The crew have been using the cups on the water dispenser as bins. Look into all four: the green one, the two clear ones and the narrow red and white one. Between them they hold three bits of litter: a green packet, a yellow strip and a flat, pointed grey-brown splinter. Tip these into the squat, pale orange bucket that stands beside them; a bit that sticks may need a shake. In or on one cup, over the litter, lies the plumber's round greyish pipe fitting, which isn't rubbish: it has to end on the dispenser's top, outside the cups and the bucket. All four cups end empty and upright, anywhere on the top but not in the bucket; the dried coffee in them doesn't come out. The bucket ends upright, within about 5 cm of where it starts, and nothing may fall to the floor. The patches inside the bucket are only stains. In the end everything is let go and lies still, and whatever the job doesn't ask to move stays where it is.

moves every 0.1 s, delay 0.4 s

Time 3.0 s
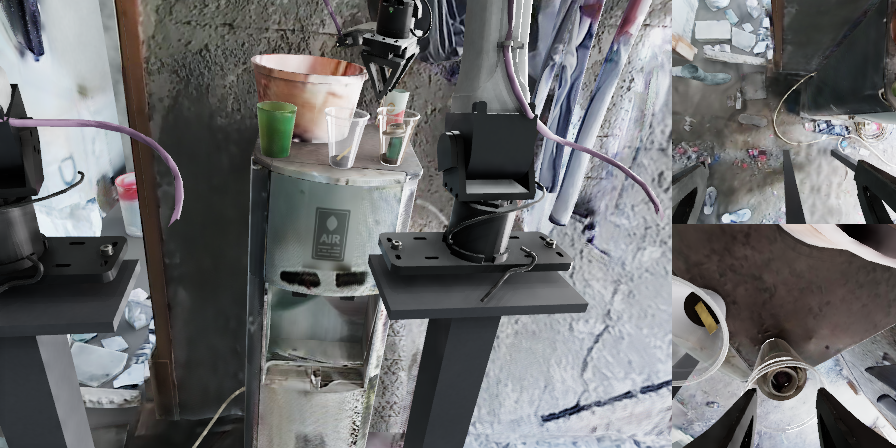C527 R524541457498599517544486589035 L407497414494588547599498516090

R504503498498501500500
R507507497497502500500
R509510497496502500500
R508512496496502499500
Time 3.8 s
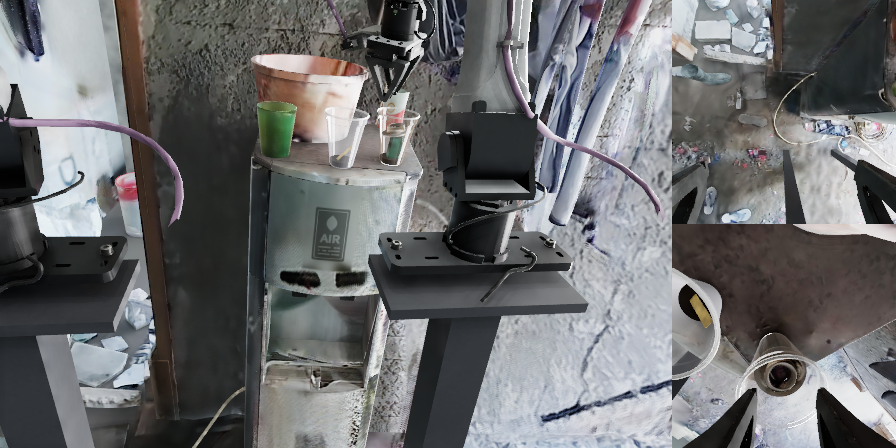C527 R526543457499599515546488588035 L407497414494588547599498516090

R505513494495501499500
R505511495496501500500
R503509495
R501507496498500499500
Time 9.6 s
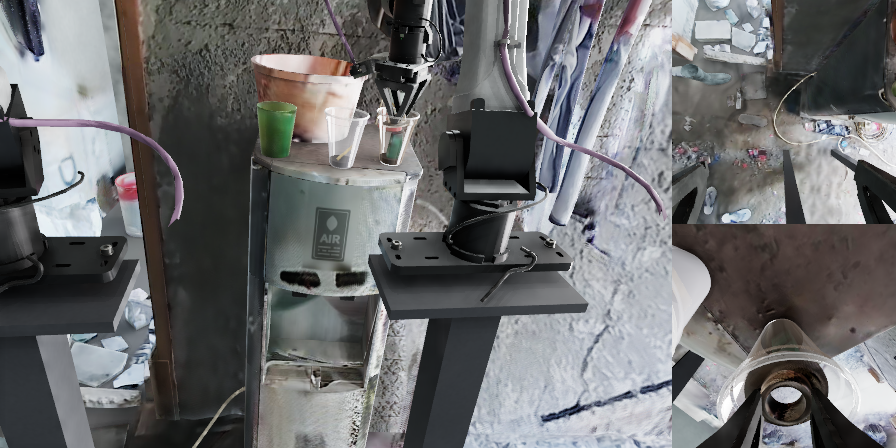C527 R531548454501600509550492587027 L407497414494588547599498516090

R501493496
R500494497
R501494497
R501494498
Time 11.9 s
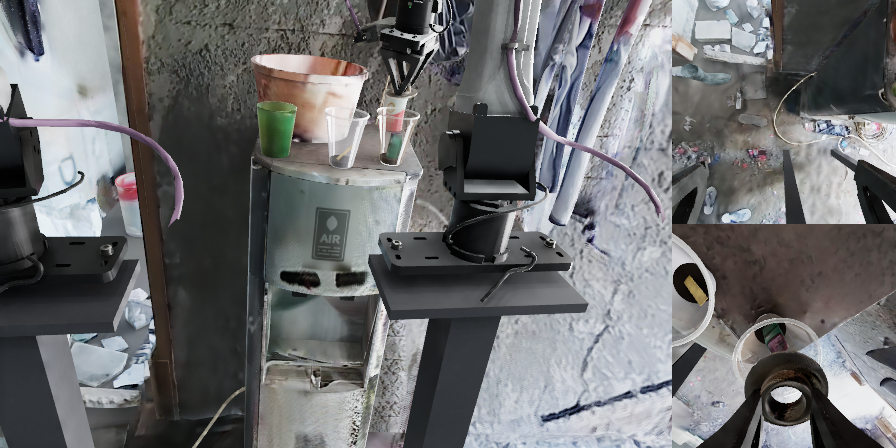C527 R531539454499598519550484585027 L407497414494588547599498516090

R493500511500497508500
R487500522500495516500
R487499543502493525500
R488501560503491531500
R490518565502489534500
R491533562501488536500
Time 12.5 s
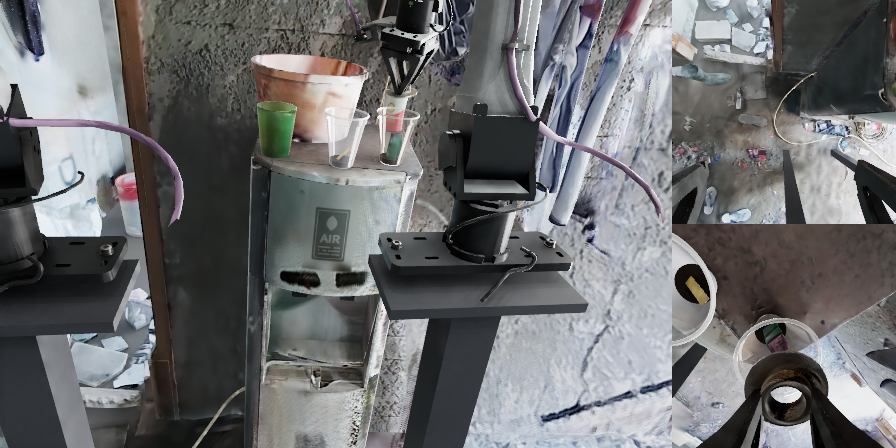C527 R531538455495598518549486586027 L407497414494588547599498516090

R489553546498488533500
R488564534497489530500
R486559517498491522500
R486549508499493516500
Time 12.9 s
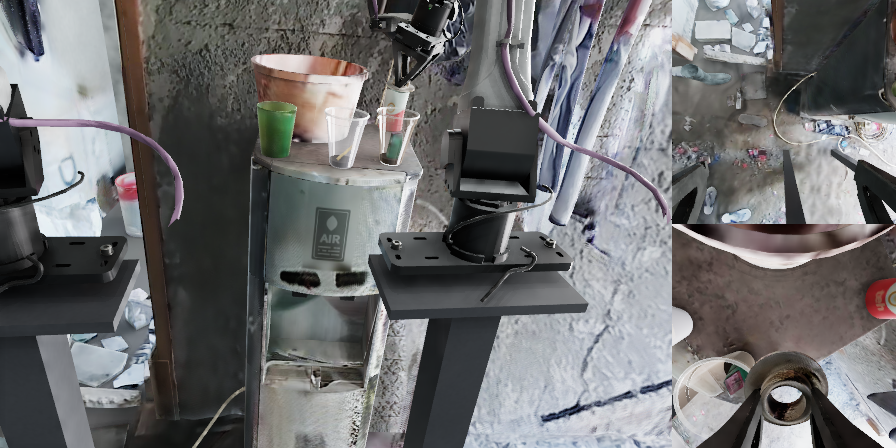C527 R533542474467592520548498588027 L407497414494588547599498516090

R487532504501496511500
R489527502501497508500
R491522500500498506500
R493518500499499505500
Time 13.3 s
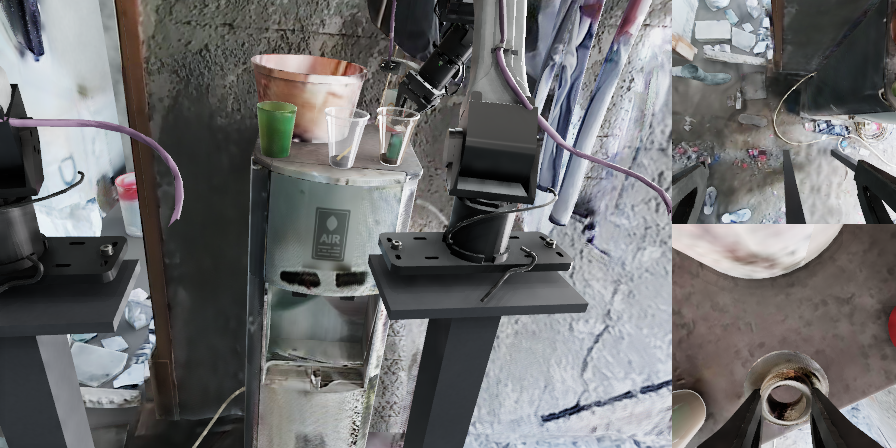C527 R533561480449585512541512590027 L407497414494588547599498516090

R494514499498499505518
R494512499498499505518
R494512498498499505512
R494512498497500504500
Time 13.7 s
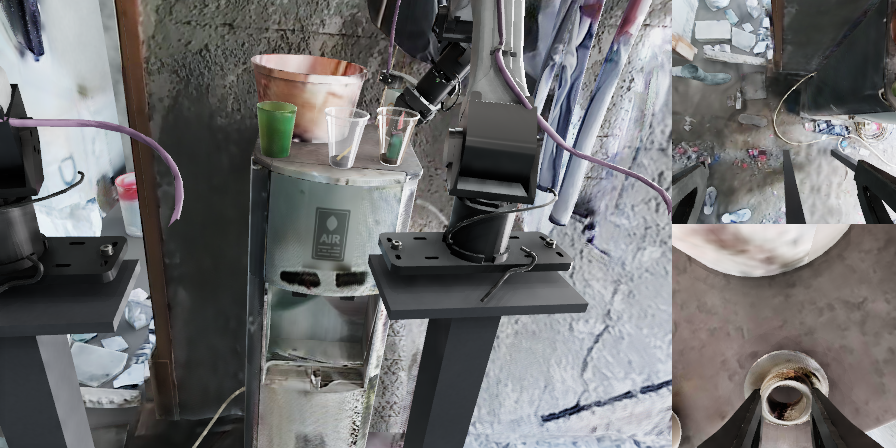C527 R532566481445583513538511592027 L407497414494588547599498516090

R494512498497500504500
R494513498497500504500
R497506498498500502500
R499500499498500499500
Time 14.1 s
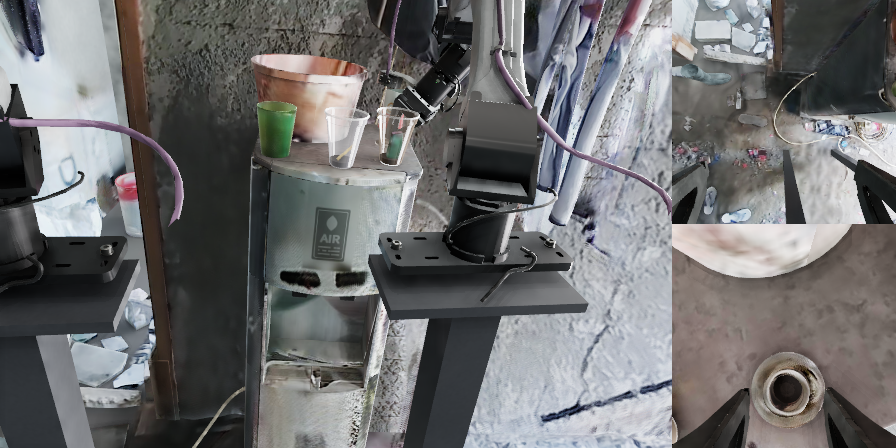C527 R531566481445582513538510592044 L407497414494588547599498516090

hold
hold
hold
hold
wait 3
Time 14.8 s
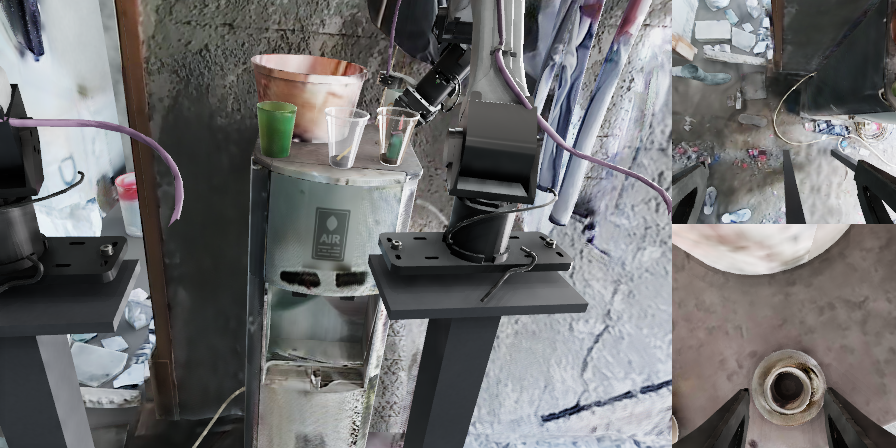C527 R532566481445583512538511592044 L407497414494588547599498516090

R500503499
R499503499
R500503499
R500503500
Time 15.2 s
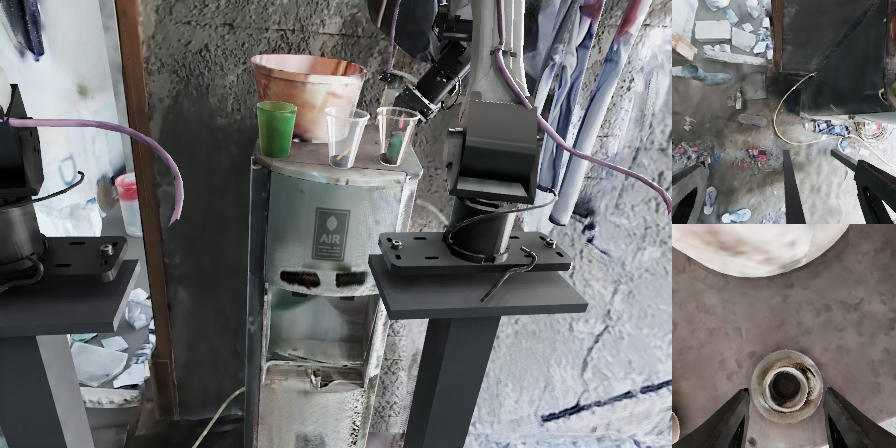C527 R532565481446583513538511592044 L407497414494588547599498516090

R500503500
R499503500
R499504499
R500504499
R499504499
R500504499
R500504499
R499504499
R499504499
R500504499
R499504499
R500504499
R500504499
R499504499
R499492499
R498481499500500501500
R503466499503500504510
R507453500506500506510
R518439491511501512520
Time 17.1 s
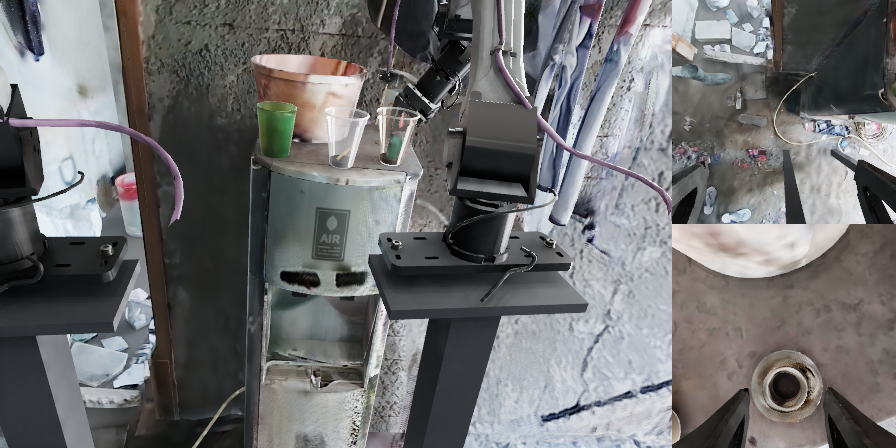C527 R532565481446583512538511592044 L407497414494588547599498516090

R530430485516502516515
R534441464519501521523
R532457447519499523516
R520483436518496525514
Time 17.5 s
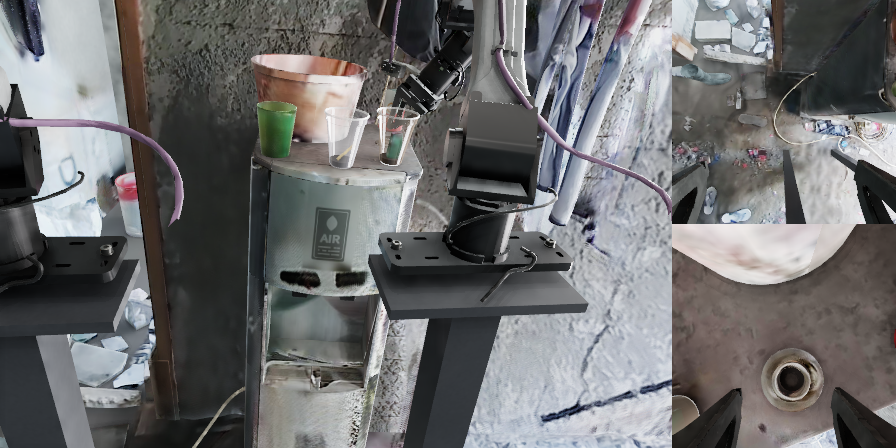C527 R534557480443581514538511592061 L407497414494588547599498516090

R513497437518496525507
R499514445517496523500
R490522453516498521500
R481516474513498514500
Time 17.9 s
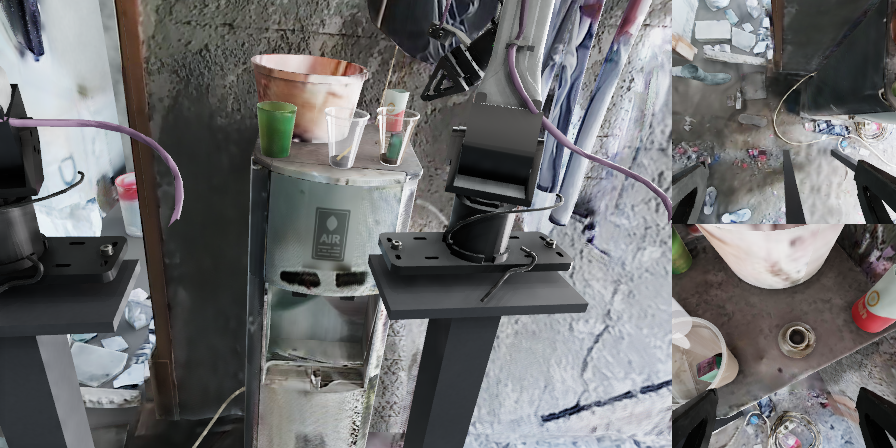C527 R548543466432567529543504590086 L407497414494588547599498516090

R476507492511498509500
R483498505510498505500
R488495505508499504500
R493494503505500504500
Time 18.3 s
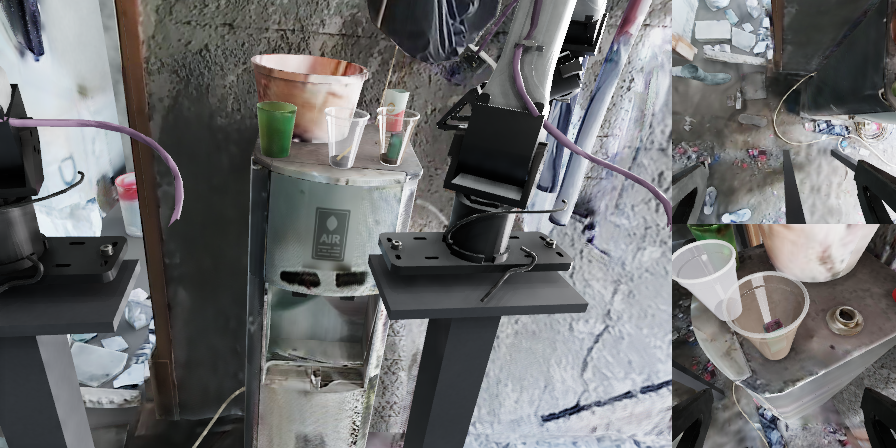C527 R548551447420549533541506591089 L407497414494588547599498516090

R494495500503501504500
R494495499502500504500
R494496498501500504500
R494495498501500504500
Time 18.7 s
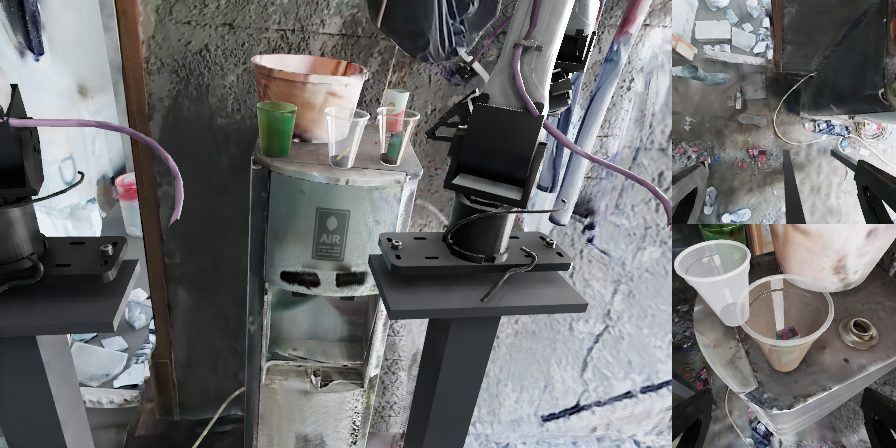C527 R545552449418546535540500592089 L407497414494588547599498516090

R494495498501500504500
R494495498501500504500
R494495498501500504500
R494495498501500504500
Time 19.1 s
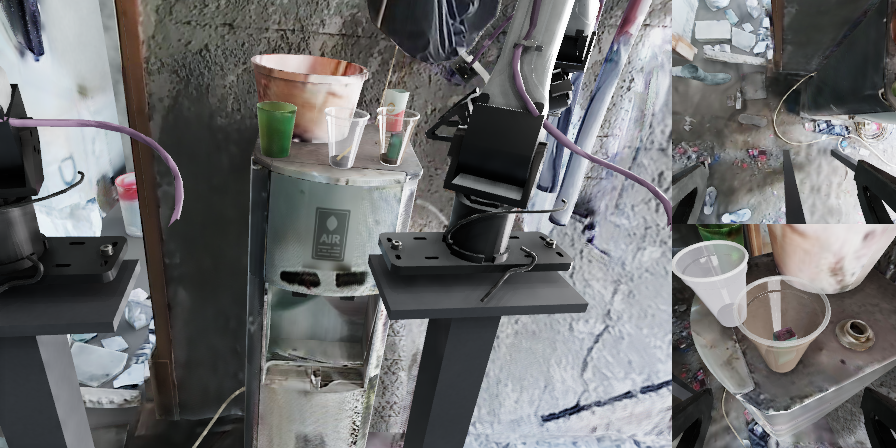C527 R545552449419546535540499592089 L407497414494588547599498516090

R494496498501500503500
R495497497
R496498498
R498498500
R498498500
R498498500
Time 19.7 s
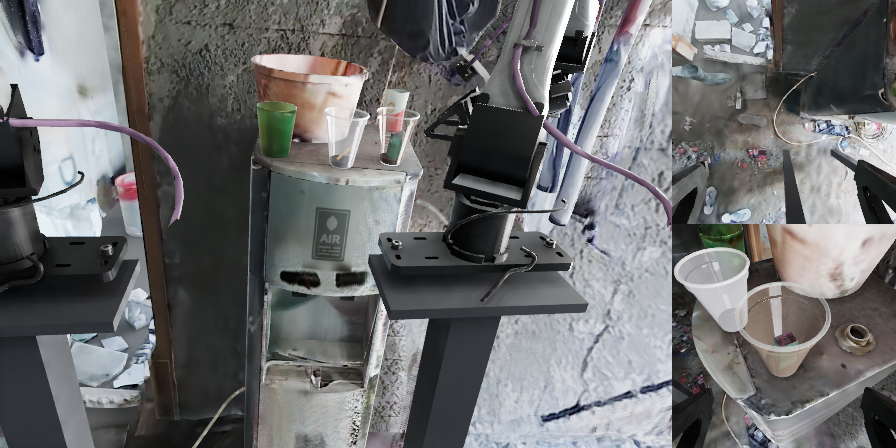C527 R544552448417543536540500592089 L407497414494588547599498516090

R498498500
R499498500
R499498500
hold
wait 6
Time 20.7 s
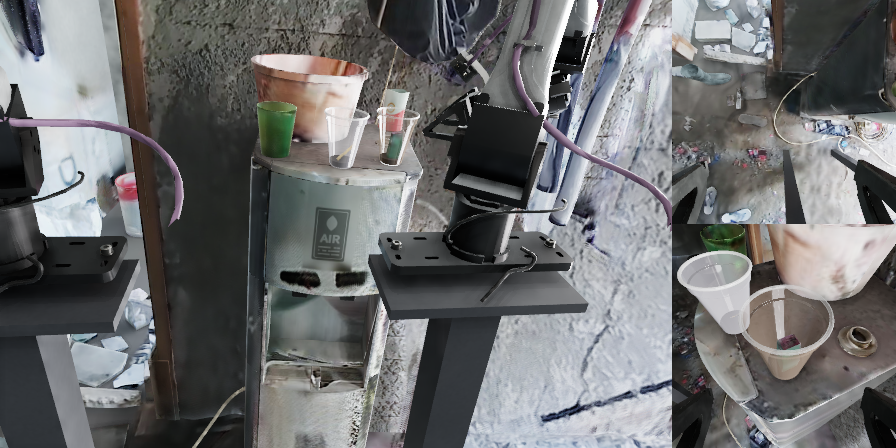C527 R544551448417543536540500592089 L407497414494588547599498516090

R496503505500501500500
R492505511501502499500
R481510514
R474512517
R472516517500502500500
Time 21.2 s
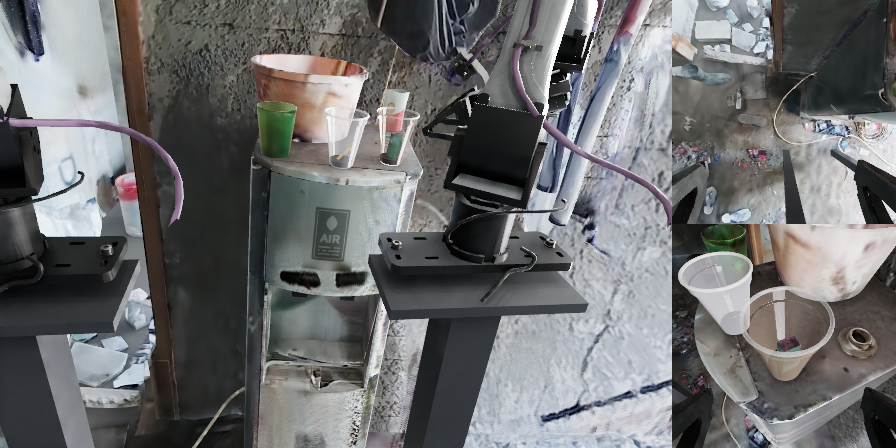C527 R544551449417543536540499592089 L407497414494588547599498516090

R475519518
R484517518500503500500
R490516517500504499500
R494515514499503499500
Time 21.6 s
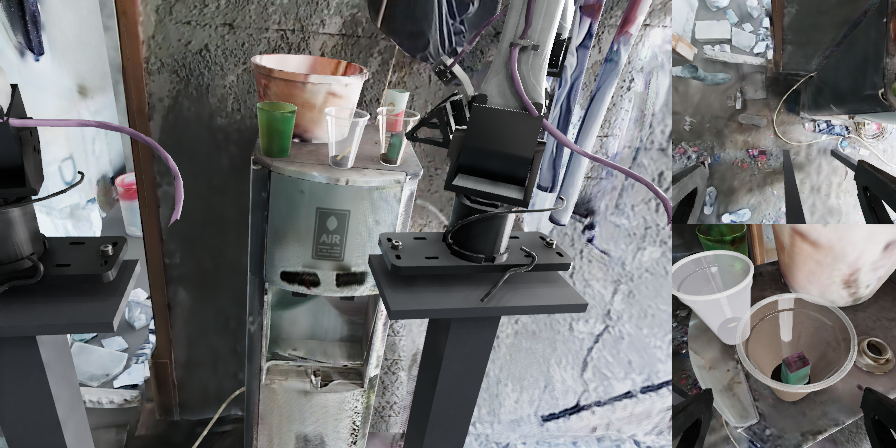C527 R536554450417543535538500592089 L407497414494588547599498516090

R494519509497503499500
R497518506496502499482
R500516504496502499482
R502514503497502498472
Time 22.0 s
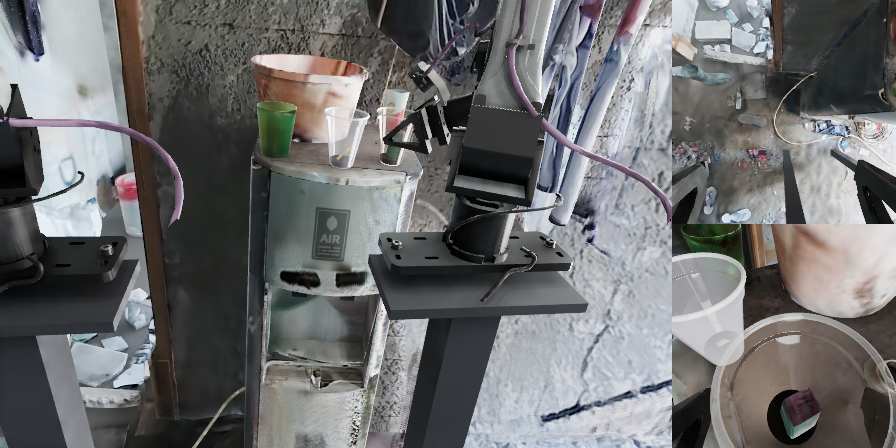C527 R528557454417542536539499592089 L407497414494588547599498516090

R503513503497502498481
R502514501497502498490
R502514500496502498491
R503504500496502498491
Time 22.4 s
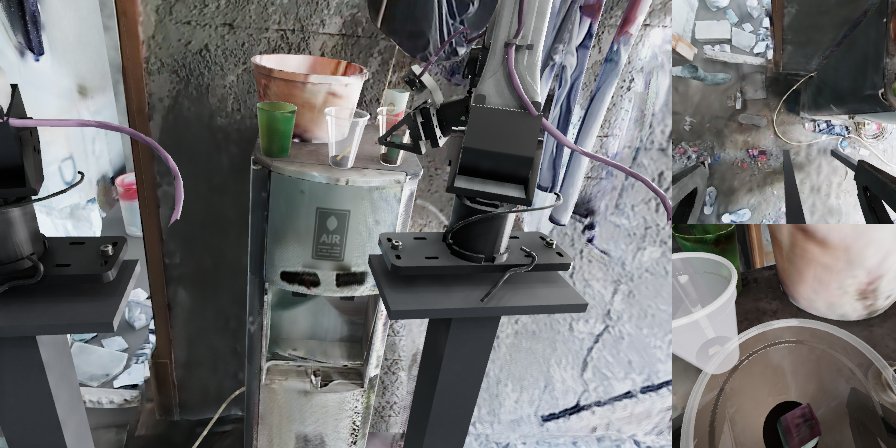C527 R527559455417542536539500592063 L407497414494588547599498516090

R504493501497501498492
R504481502498501497490
R505468505500501497490
R505467508503501497490
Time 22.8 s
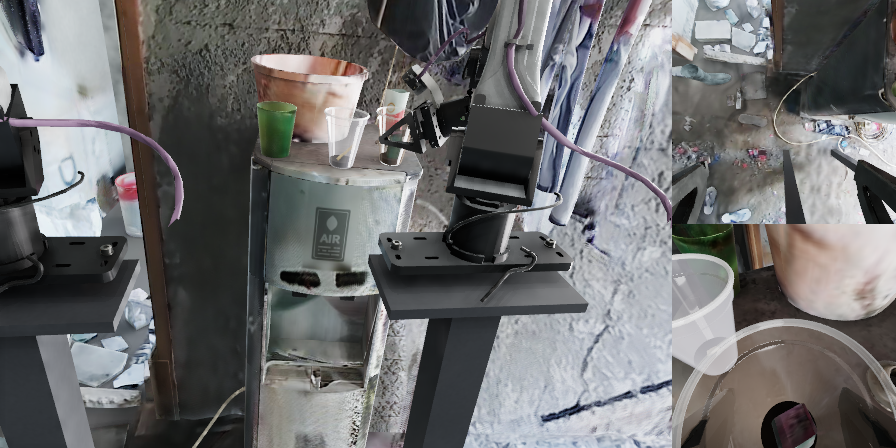C527 R527559455417542536540501592062 L407497414494588547599498516090

R504473507503501498490
R503488504
R503496503
R503498505
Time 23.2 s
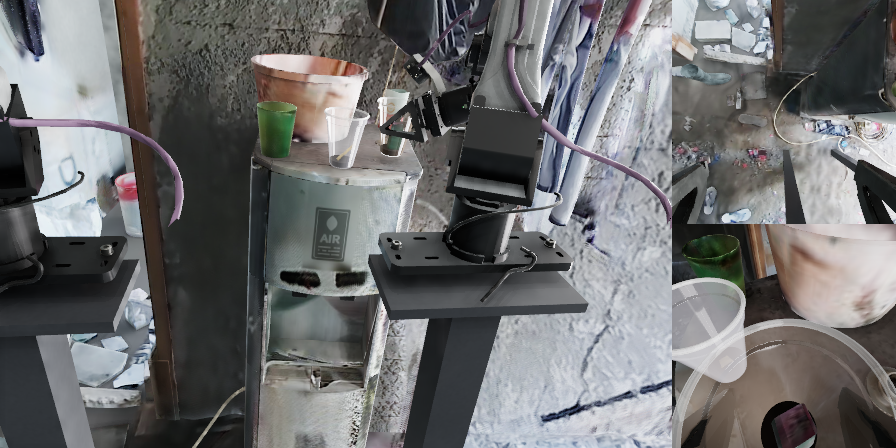C527 R527550455417542536540501592062 L407497414494588547599498516090

R503498506
R504498506
R504498506
R503498506
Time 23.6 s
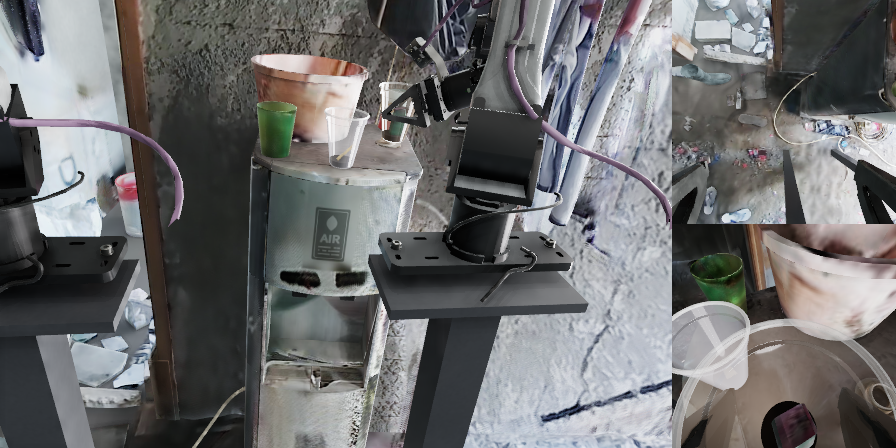C527 R526548454417542536540501592062 L407497414494588547599498516090

R504498506
R504498507
R504498506
R504498507
R504498507
R504498507
R504498506
R504498507
R503498506
R503499506
R503499506
R503499506
R503499506
R503499506
R503499505
R503500504
R502501502
R502502502
R502502501
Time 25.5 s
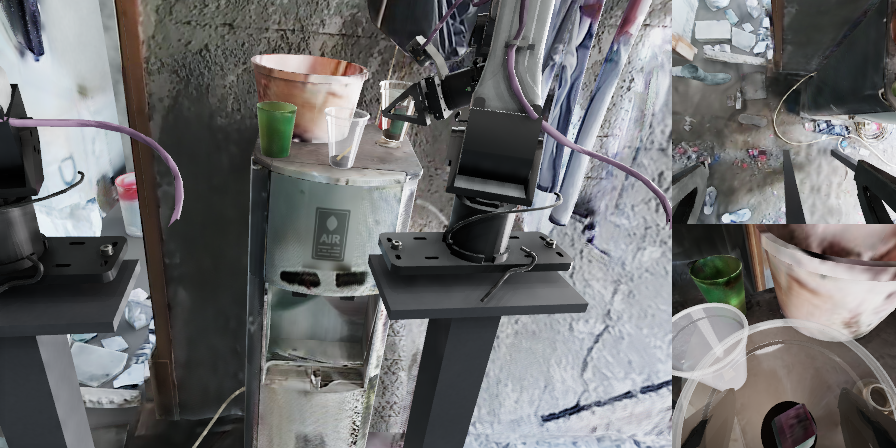C527 R527547455417542536540501592062 L407497414494588547599498516090

R504503506499501491506
R506504510498503483500
R505493521502503472500
R503482527505503465500
R502473534508503460500
R504471537509505457500
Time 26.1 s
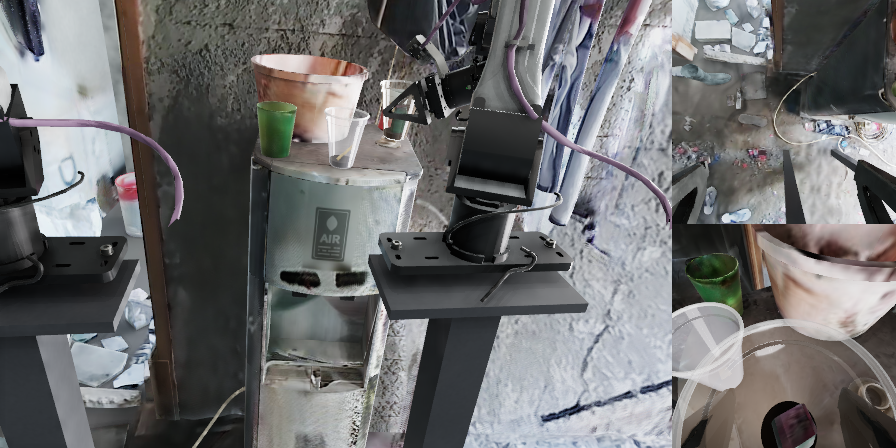C527 R527547457419546537541498591062 L407497414494588547599498516090

R505479536507507455500
R506486534506509453500
R506489534507509452500
R506492536508509451500
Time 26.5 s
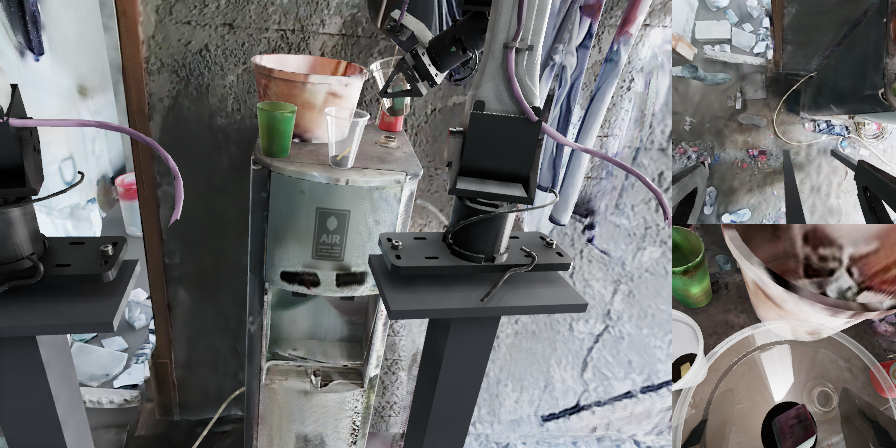C527 R525537468439567542535475590062 L407497414494588547599498516090

R504498536509509451500
R502501535509509450500
R500500532510508449500
R498496531512507448500
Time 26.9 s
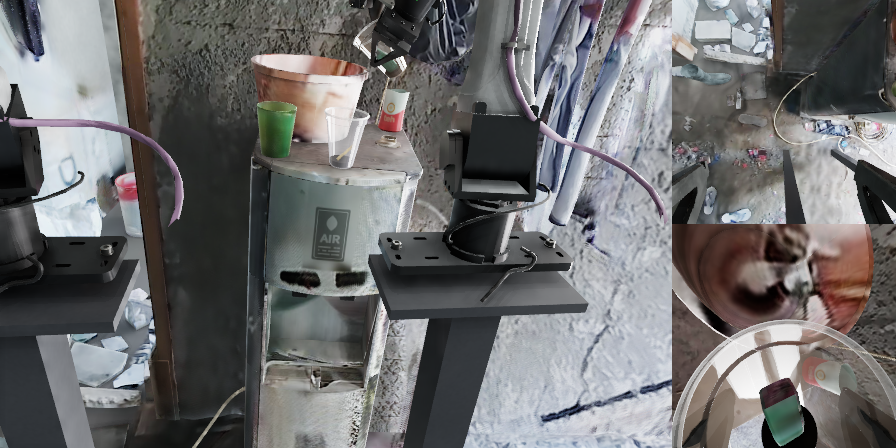C527 R519526480472580553522452585062 L407497414494588547599498516090

R500492524512505447500
R502489518511504446500
R504484512510503446500
R504479509509503445500
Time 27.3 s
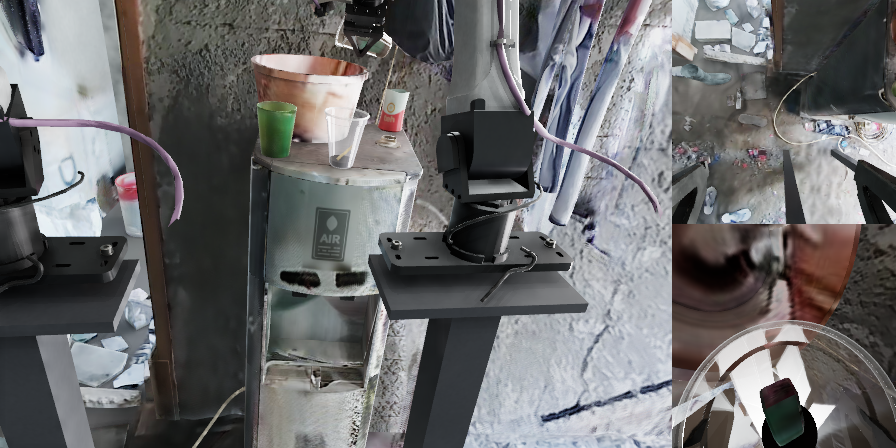C527 R512524490509579561499439579062 L407497414494588547599498516090

R503476506508503448500
R501474505507504451500
R502475503506504462500
R503476502505503471500
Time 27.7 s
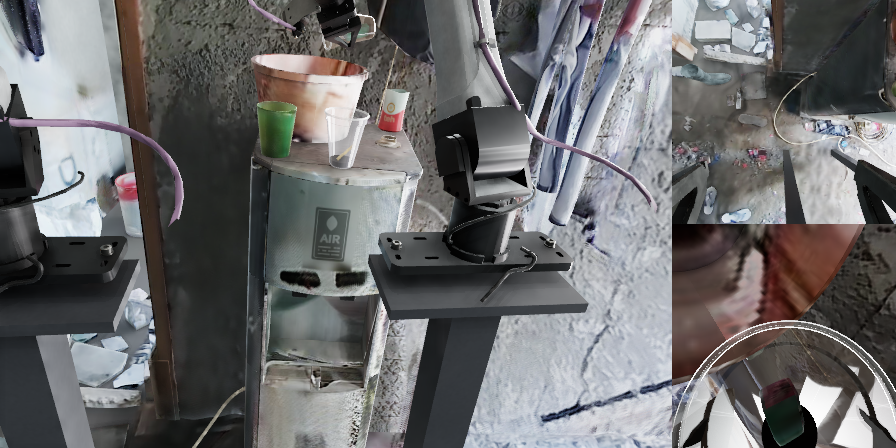C527 R506521494540562568468440573062 L407497414494588547599498516090

R506482501504503481500
R506489502503504487500
R506493502503504491500
R505495502503504493500
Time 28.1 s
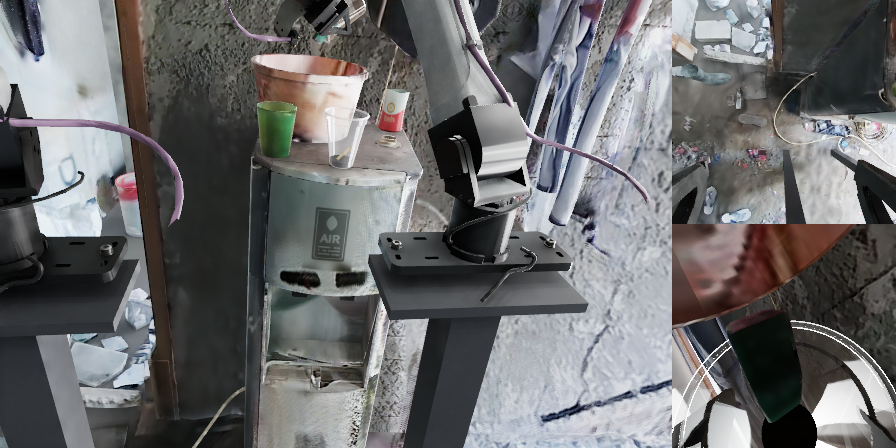C527 R503515494557542571447452570062 L407497414494588547599498516090

R504499501502503493500
R504500501502503493500
R504501501502503493500
R504501501502503494500
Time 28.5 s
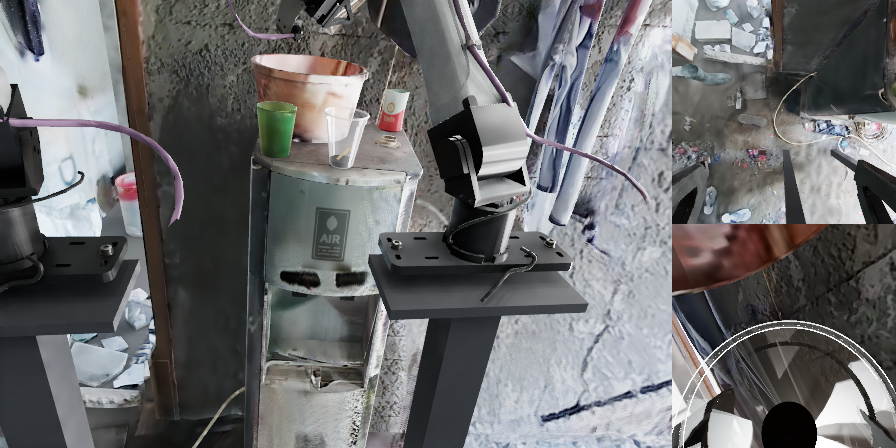C527 R504512494559538571445454570062 L407497414494588547599498516090

R504501501502503494500
R504501501502503494500
R504502501502503494500
R504501501502503494500
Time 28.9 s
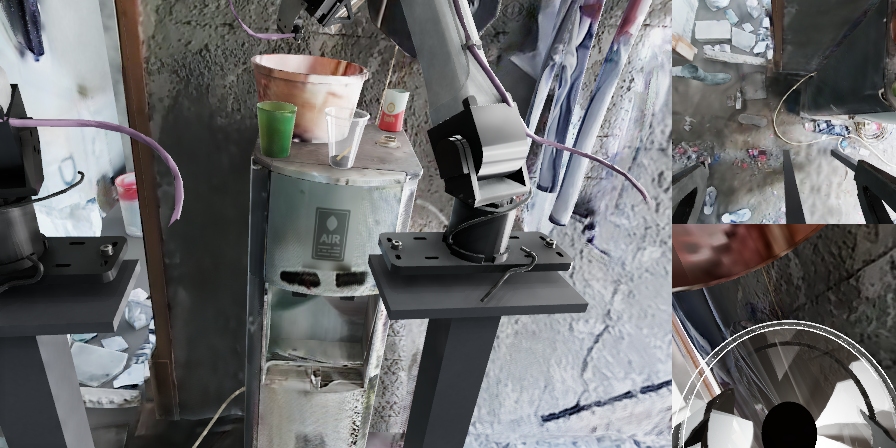C527 R504511495559537571445454570062 L407497414494588547599498516090

R504502500502504494500
R504502500502504494500
R504502500502504494500
R504502500502503494500
R504502500502503494500
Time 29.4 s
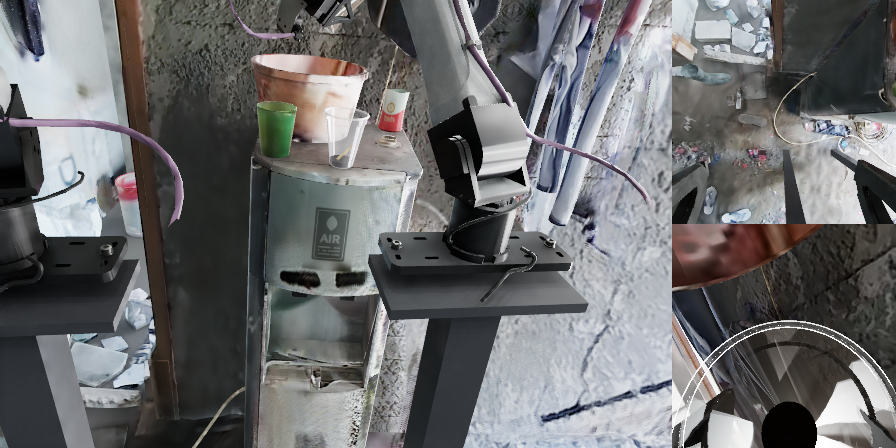C527 R504511495559537571445454570062 L407497414494588547599498516090

R504502500501503494500
R504503500501503494500
R504503500501503494500
R504503500501503494500
R504503500501503494500
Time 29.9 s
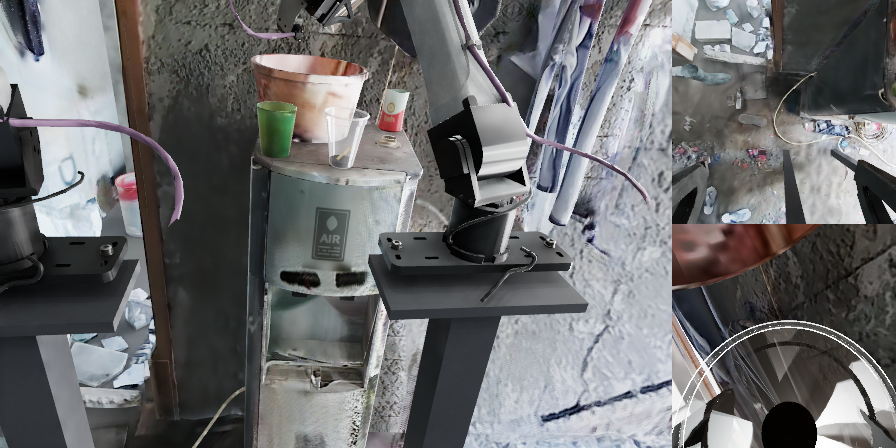C527 R504511495560537572445454570062 L407497414494588547599498516090

R504503500501503494500
R503503500501503495500
R502505500501502496500
R501505501500501497500
R500504501
R500504500
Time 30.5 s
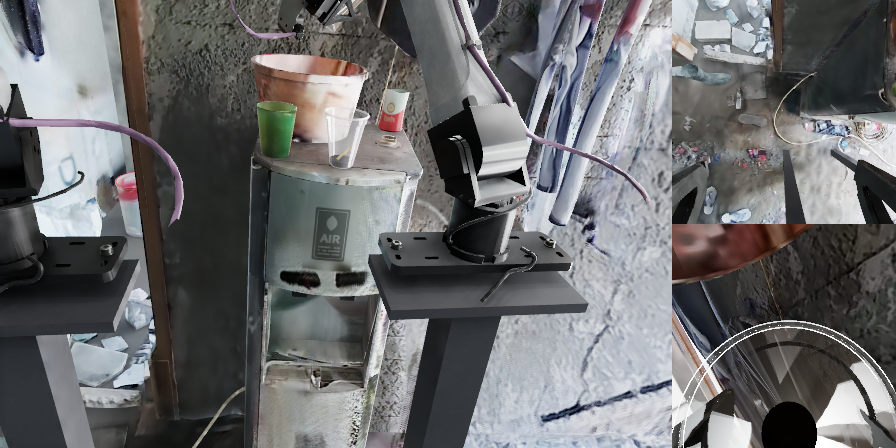C527 R504510495562534571445455570062 L407497414494588547599498516090

R500504500
R500504500
R503511497496499508500
R505518495492498517500
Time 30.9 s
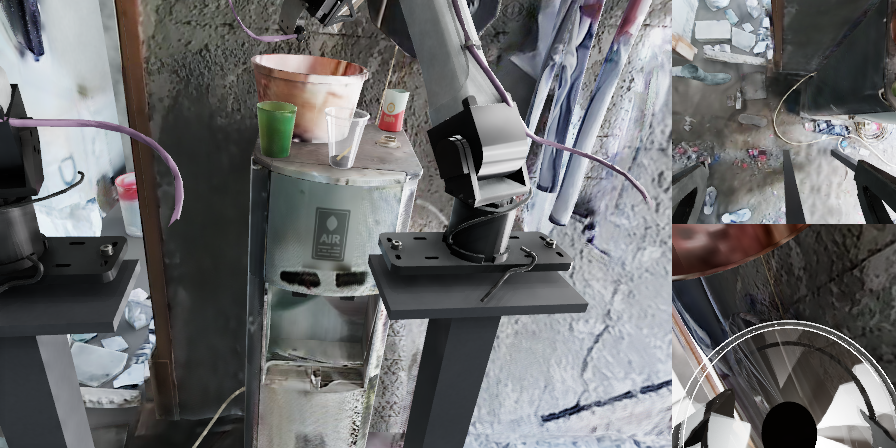C527 R505511495563533571444456570062 L407497414494588547599498516090

R510523491488498529500
R515522487486498538500
R522516483485501546500
R521510480486503551500
R514508478487504554500
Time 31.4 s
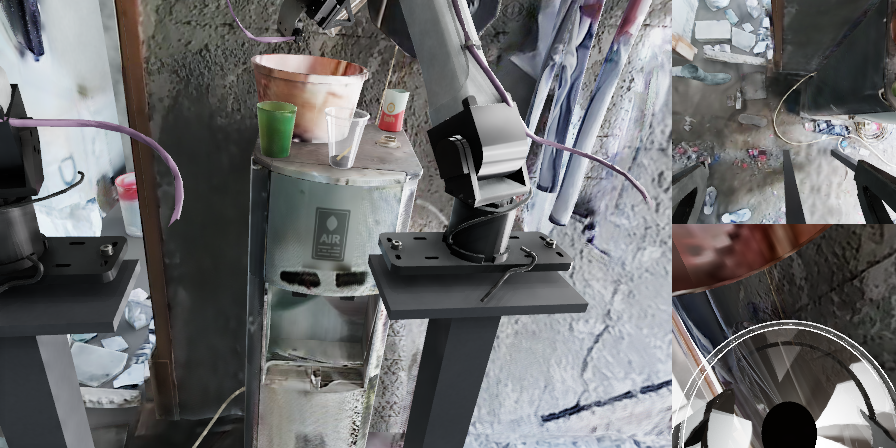C527 R504516494557542570447454571062 L407497414494588547599498516090

R508513476486504555500
R503514476487503556500
R500512477489503557500
R498509476491503558500
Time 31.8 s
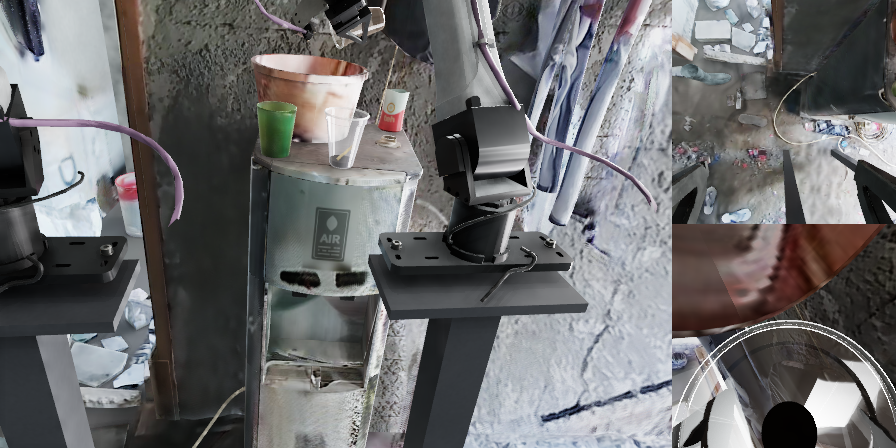C527 R514520490536570561472446579062 L407497414494588547599498516090

R496504478494504558500
R495501478496504558500
R494500478498503558500
R494501478500503558500
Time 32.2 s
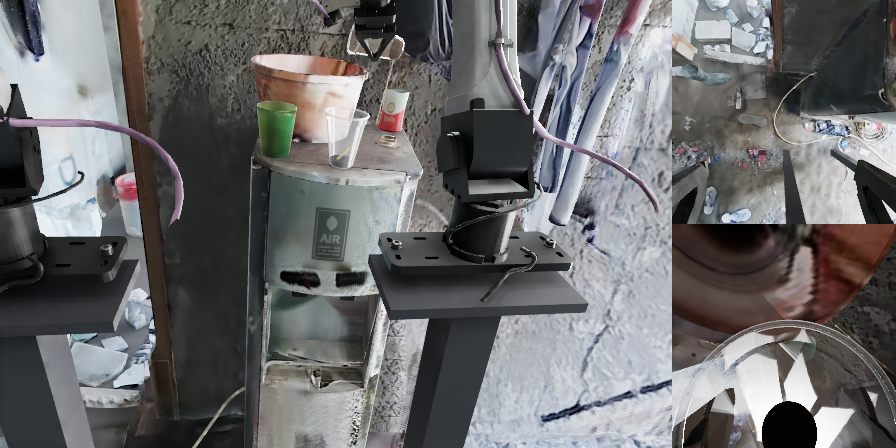C527 R520527483507586550500450586062 L407497414494588547599498516090

R494500479502503558500
R495506479502503556500
R497511479503503554500
R497518481503502547500
